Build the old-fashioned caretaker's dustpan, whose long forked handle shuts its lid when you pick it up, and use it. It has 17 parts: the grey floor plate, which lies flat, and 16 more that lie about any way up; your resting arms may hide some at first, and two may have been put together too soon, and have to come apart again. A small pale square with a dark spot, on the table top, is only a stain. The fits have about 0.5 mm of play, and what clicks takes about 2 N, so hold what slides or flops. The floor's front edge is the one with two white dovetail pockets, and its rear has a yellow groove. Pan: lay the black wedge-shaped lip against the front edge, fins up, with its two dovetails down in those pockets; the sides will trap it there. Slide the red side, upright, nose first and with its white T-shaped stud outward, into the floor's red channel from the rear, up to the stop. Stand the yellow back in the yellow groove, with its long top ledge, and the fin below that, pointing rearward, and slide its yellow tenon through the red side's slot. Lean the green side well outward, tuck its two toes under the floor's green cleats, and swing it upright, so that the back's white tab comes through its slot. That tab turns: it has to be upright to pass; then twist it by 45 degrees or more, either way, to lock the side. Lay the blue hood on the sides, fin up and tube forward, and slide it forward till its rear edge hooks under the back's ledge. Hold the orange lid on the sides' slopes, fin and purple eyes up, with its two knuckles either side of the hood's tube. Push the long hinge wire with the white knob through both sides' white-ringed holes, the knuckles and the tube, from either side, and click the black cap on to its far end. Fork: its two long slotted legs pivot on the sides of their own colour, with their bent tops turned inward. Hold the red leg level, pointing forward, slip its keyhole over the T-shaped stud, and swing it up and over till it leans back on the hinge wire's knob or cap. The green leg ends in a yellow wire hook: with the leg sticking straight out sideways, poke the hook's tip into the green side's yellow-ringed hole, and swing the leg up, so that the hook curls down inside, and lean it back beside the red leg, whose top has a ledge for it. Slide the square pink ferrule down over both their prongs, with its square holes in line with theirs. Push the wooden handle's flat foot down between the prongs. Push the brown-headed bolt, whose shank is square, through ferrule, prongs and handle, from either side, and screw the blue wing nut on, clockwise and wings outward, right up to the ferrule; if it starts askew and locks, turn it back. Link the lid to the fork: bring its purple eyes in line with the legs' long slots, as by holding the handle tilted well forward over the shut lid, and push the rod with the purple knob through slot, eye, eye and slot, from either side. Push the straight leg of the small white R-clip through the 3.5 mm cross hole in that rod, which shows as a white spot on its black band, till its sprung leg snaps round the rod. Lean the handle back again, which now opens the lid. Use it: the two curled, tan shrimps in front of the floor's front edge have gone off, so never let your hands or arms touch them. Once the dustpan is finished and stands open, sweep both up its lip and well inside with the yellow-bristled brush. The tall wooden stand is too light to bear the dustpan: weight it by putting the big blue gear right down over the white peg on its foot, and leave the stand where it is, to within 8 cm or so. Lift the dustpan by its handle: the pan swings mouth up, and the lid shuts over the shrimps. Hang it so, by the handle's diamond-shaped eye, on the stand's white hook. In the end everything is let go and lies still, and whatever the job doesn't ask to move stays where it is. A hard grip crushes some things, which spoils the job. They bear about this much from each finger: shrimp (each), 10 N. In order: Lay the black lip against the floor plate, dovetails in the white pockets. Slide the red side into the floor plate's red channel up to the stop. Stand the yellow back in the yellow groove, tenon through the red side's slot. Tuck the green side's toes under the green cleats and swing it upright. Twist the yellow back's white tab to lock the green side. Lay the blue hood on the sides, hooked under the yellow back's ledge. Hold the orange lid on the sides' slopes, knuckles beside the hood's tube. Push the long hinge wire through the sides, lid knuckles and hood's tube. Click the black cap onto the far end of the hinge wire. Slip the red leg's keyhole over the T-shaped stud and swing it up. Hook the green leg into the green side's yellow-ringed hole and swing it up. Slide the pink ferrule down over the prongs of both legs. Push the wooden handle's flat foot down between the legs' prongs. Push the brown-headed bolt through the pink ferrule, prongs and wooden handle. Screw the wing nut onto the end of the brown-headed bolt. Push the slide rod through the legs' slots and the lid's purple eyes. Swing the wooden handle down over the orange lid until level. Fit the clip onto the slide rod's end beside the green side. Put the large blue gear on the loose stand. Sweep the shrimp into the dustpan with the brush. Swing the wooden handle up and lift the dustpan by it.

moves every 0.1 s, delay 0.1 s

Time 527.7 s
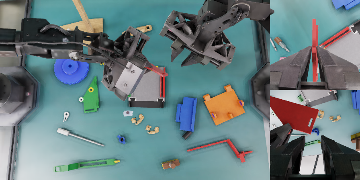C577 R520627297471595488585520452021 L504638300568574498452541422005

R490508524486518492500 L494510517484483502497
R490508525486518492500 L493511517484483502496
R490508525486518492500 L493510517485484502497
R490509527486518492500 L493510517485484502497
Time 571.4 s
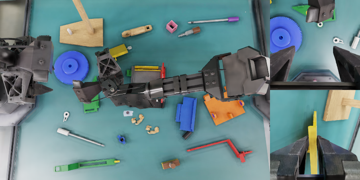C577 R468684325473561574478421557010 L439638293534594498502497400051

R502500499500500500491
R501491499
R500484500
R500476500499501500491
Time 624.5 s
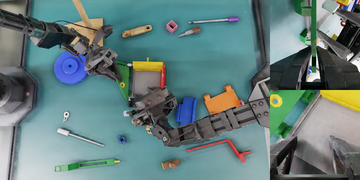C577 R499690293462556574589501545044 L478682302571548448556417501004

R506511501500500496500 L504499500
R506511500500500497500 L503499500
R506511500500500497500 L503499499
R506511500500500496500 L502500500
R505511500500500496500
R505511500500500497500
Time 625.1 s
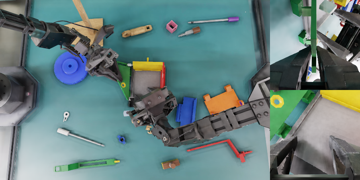C577 R499690293462556574590501545044 L479682302571548448556417500004

R505511500500500497500
R505510501500500497500
R505510500500500496500
R505511500499500496500
R505511500500500497500 L504501499500500499497
R505510500500500497500 L507503499499501498497
R505511500500500497500 L507504498499501501497
R505511500500500497500 L505505499500500505497
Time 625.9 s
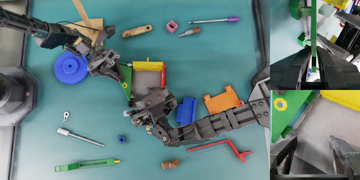C577 R499690293463556574590501544044 L481683302571547448555417500004

R505511500500500496500 L503504499500500509497
R505511500500500496500 L502503499500500512497
R506511500500500497500 L502500500501500513497
R506511500500500497500 L502499500502501513497
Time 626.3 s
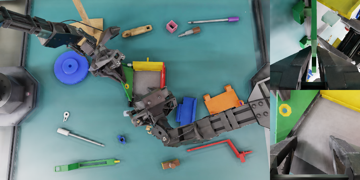C577 R499690293463556574590501544044 L482684301564555447566425501004

R506511500500500497500 L501499500502501513497
R506511500500500496500 L500499500502500513497
R506511500500500496500 L500499500502500513497
R506511500500500497500 L500499500502500513497
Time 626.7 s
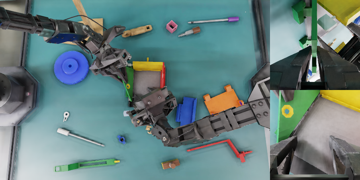C577 R499690293463556574590501544044 L483683301556564447576435501004

R506511500500500497500 L499500501502501513497
R506511500500500496500 L500500500502501513497
R506511500500500496500 L500500500502501513497
R506511500500500497500 L502500500502501513497
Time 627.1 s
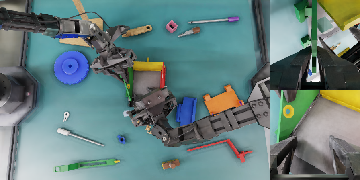C577 R499690293463556574590501544044 L483683301545573448585448500004

R506511500500500497500 L502500500502501513497
R506511500500500496500 L502500500502501513497
R506511500500500496500 L501501500501501509497
R506511500500500497500 L501500500501501504497
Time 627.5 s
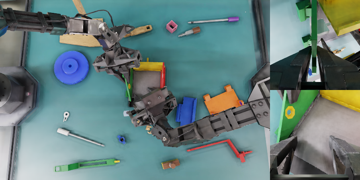C577 R499690293463556574590501544044 L484683301533579449592461499004

R506511500500500497500
R506511500500500496500
R506511501500500496500
R505510500500499497500
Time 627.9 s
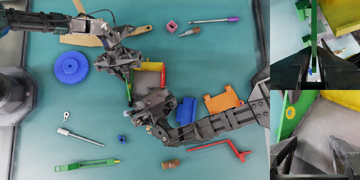C577 R499690293463556574590501544044 L484683301531580449593463498004

R506511500500500497500
R506511500500500496500
R506511500500500496500
R506511500500500497500
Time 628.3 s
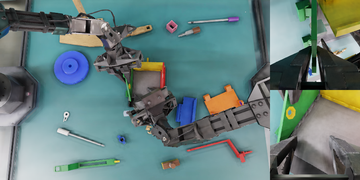C577 R499690293463555574590501544044 L484683301531580449593464499004

R505510500500500497500
R506510500499500497500
R506510500499500497500
R506511500500500497500
R506511500500500496500 L501500500500500504497
R506510500499500497500 L502501499500500509497
R506510500499500497500 L503501500500500511497
R506511500500500497500 L503501500500501512497
R506510500500500497500 L503501500500501512497
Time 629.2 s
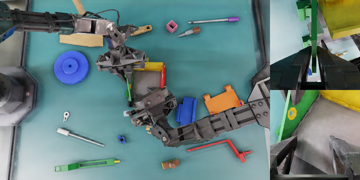C577 R499690293463555574590501544044 L485683301523583449596473499004

R506510500500500497500 L503501500501501512497
R506510500500500497500 L503501500501500512497
R506510500500500497500 L503501500501501512497
R506510500500500497500 L503501500500500512497
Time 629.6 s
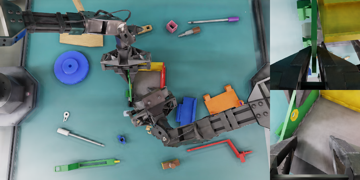C577 R499690293463555574590501544044 L486683301510586450599488499004

R506510500500500497500 L503501500500501512497
R506510500500500497500 L502502500500500508497
R506510500500500497500 L501501500500500504497
R506510500500500497500
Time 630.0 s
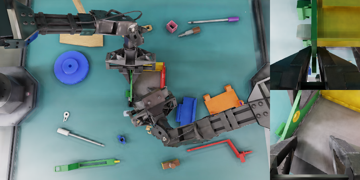C577 R499690293463555574590501544044 L487683301499587450600500498004

R506510500500500497500
R506510500500500497500
R506510500500500497500
R506510500500500497500
R506510500500500497500
R506511500500500496500
R506510500500500497500
R506510500499500497500
R506510500499500497500
R506511500500500496500
R506510500500500497500
R506510500499500497500 L500500500500500500518
R506510501499500497500 L500500500500500500518
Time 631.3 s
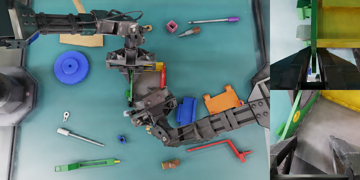C577 R499690293463555574590501544044 L487683301498587450600501498006

R506511500500500497500 L501500500500500500513
R506511500500500496500 L501498502
R506510500500500497500 L501498503
R506510500499500497500 L501497503
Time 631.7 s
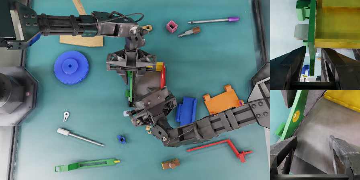C577 R499690293463555574590501544044 L487684301497587450600502497021

R506510500499500497500 L501498503
R506511500500500497500 L501491506
R506511500500500497500 L501484510
R506510500500500497500 L501477514
R506510500500500497500 L501473516
R506510500500500497500 L502478512
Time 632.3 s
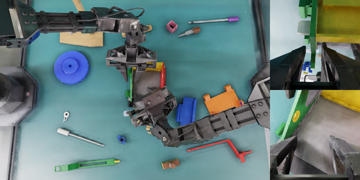C577 R499690293463555574590501544044 L487679304496586450600503497021

R506510500500500497500 L501486507
R506510501500500497500 L501491503
R506510500500500497500 L501492501
R506510500500500497500 L501492502
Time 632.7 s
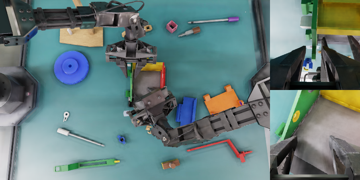C577 R499690293463555574590501544044 L487677305496586450600503498021

R506511500500500496500 L501493502
R506510500500500497500 L501495502
R506510500499500497500 L501497501
R506510501499500497500
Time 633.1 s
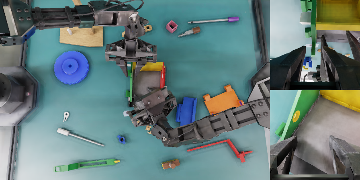C577 R499690293463555574590501544044 L487676305497587450600502498021

R506510500499500497500
R506511500500500497500
R506510500499500497500
R506510500500500497500
R506511500500500497500
R506510501499500497500
R506510500500500497500
R505501498 L499497502502505495495
R505491497500500498500 L499494504504510490495
R506482495500500499500 L498492504505514487500
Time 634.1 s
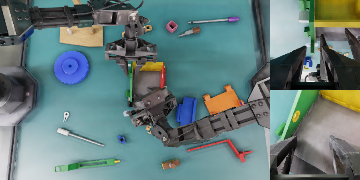C577 R499690293463556574590500544044 L488674306499587452600498494018

R506473493500500501500 L496494504506516488500
R513465492 L496496504507516488500
R521465493 L496497504507517488500
R530470495 L496498503506515489500
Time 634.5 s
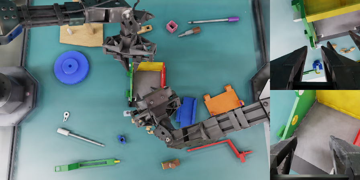C577 R502683292464556574590500543044 L488671309506591458595482475017

R536474497 L496499501506514491500
R536479497 L496500500505512493500
R538488499 L496502500505512493500
R541495501 L496502499506513492500
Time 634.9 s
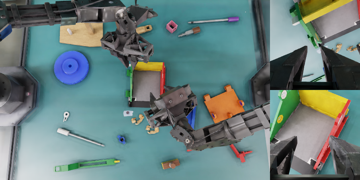C577 R513675291463556574590500544044 L488669311511592463588473460017

R540499501 L497503499506513493500
R537503502 L496503500506514493500
R533506502 L496504499506514493500
R527506503 L497503499506512494500
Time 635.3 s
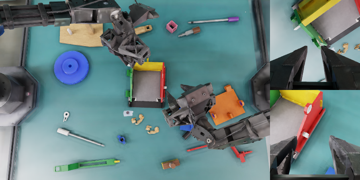C577 R526676292464556574590501543044 L487669312516593468577468445017

R516503501 L496504499507514493500
R508500500 L496505500508517492500
R504499500 L496506500509518491500
R503499500 L496507500510518491500
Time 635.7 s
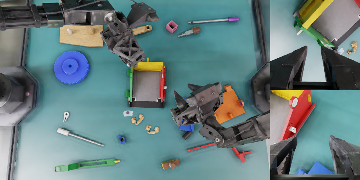C577 R531677293464556574590501544044 L487669314521594474561467428017

R502499499 L496508500511518491500
R502500499 L496507501511519491500
L495509500511519492500
L495510500511519493500
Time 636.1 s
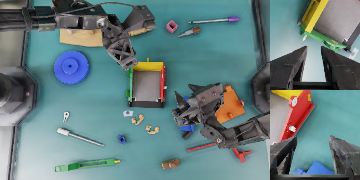C577 R531677292463556574590501544044 L486669316528594481540471413017

L495511500511518494500
L495511500512518494500
L495511500512519494500
L494512499512519494500
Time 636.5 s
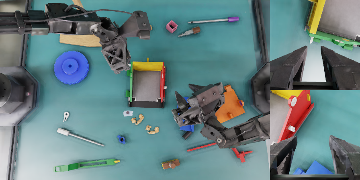C577 R532677292463556574590500544044 L485671317533594488518482403017

L494512500512518494500
L494512499512518495500
L495511498508512497500
L496509496504506500500
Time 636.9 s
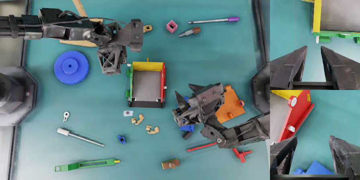C577 R532677292463556574590500544044 L484672318539592494498494400017

L497508496
L497507495
L497507496
L497507496
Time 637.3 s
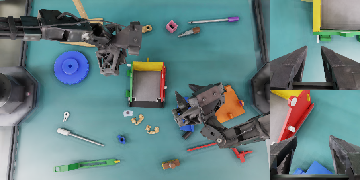C577 R532677293463556574590500544044 L484672318539592495497495400017

L498506497
L499505498
L499504499
L499504499
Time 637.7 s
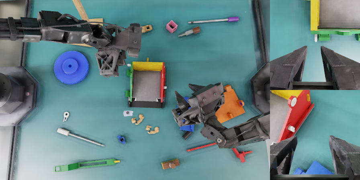C577 R532677293463556574590500544044 L484673317538592494496496400017

L499504500
L500502500
hold
hold
hold
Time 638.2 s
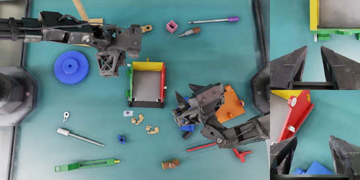C577 R532677293463556574590500544044 L484674317538592494496496400017

hold
L502506499
L504510498
L505510498
L504509498
L504508499
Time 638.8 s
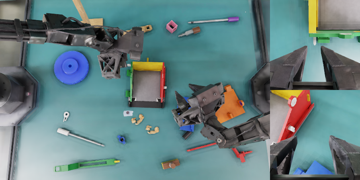C577 R532677293463556574590500544044 L485677317537593494496496400017

L504507499
L504504499
L504504499
L505505499
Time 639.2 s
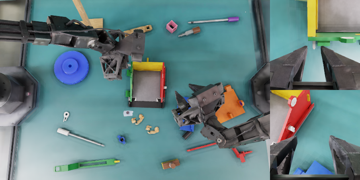C577 R532677293463556574590500544044 L485680316537593494496495400017

L505504500
L503501500
L503498501
L503497501
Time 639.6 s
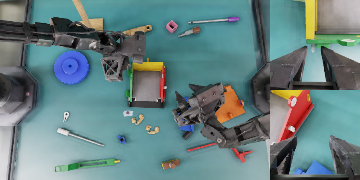C577 R532677293463556574590500544044 L486682316537593494496495400017

L503498501
L503498501
L502498501
L502498501
L502498501
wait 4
L500500500500500500484
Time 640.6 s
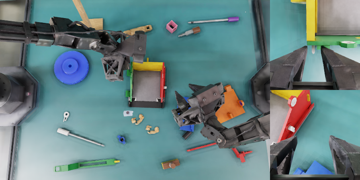C577 R532677293463556574590500544044 L486681316537593494496495400017

L500500500500500500484
L500499500500500499495
hold
hold
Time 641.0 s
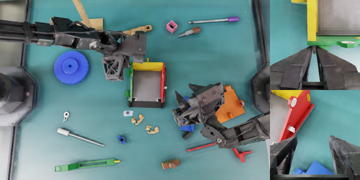C577 R532677293463556574590500544044 L487681316538592494495496400003

hold
hold
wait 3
L499500500507500500498
L500499500514500500498
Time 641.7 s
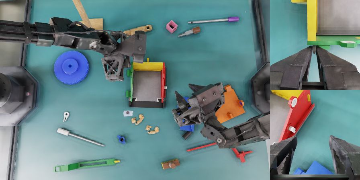C577 R532677293463556574590500544044 L487681316538592495496496400003

L500499499518501499498
L499500499521502499498
L499500501522502499498
L499500500523503500498
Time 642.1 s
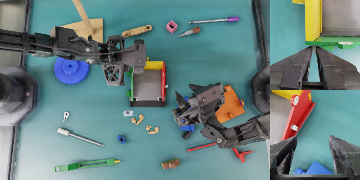C577 R532677293463556574590500544044 L487681316539591515499517401003

L499500501523503500498
L500500500523504500498
L500502501524504501498
L500502501524503501498
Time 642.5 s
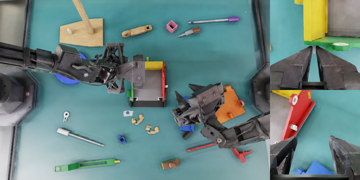C577 R532677293463556574590500544044 L486680316540583538499542409003

L499502501524502501498
L499501502523501500498
L499501501523501500498
L500501502523501499498
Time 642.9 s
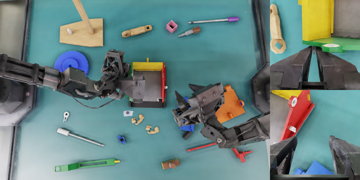C577 R532677293463556574590500544044 L486680316541569560498567426003

L500500501523501499498
L500500502523500499498
L500500501516500499498
L500500501508500500498
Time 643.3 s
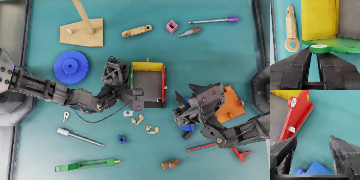C577 R532677293463556574590500544044 L486680315542554573498581442003

hold
hold
hold
L501500501502500499514
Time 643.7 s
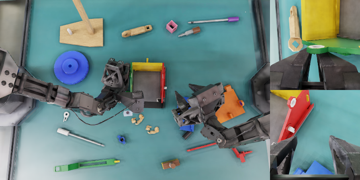C577 R532677293463556574590500544044 L486680315542551575497583445003

L500500501501500499511
L501500500500500499508
hold
hold
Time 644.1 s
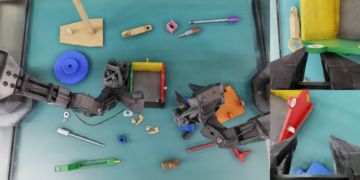C577 R532677293463556574590500544044 L486680316542550576497584446013

hold
L497496495
L494493490
L494492488
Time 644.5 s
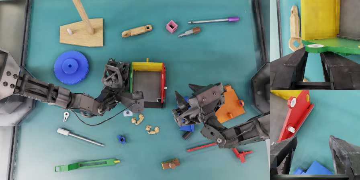C577 R532677293463556574590500544044 L486680315542550576498584446013

L494491489
L494490491499500500500
L494491493
L494491493
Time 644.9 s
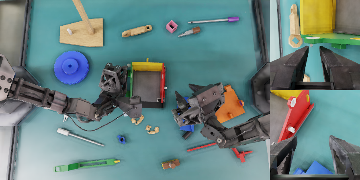C577 R532677293463556574590500544044 L484678311542550576498584445013

L494492493
L494492494
L496493495
L497495498
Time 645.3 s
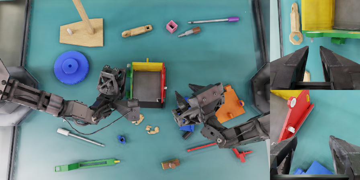C577 R532677293463556574590500544044 L483677309542551575498583445013

L498496500
L498496500
L498496500
L498496500
L499497500
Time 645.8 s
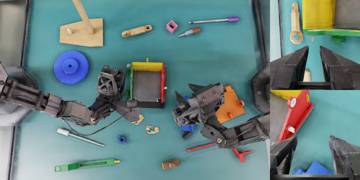C577 R532677293463556574590500544044 L483676309542551575498583445013

hold
hold
hold
hold
R502495500497506500514
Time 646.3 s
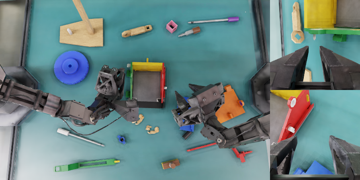C577 R532677293463556574590500544044 L482676309542551575498583445013

R504490500493513501514
R505487498491517501508
R505487497489519500500
R506492494488519499500
